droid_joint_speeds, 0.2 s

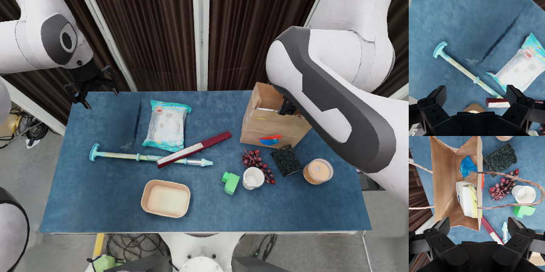R joints 15 -6 -14 -120 2 117 55, 533 -228 338, 5 6 -100, -99 17 -4, 85. L joints 15 15 -9 -103 -1 106 -75, 573 315 258, -19 -7 -98, 60 -80 -5, 85. Camera 175 -19 872, 41 1 -91, 2 -100 -1

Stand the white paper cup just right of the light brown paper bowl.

[0.00, -0.28, 0.08, -0.28, -0.08, 0.01, 0.10, 0.01, 0.00, 0.00, 0.00, 0.00, 0.00, 0.00, 0.00, 0.00]
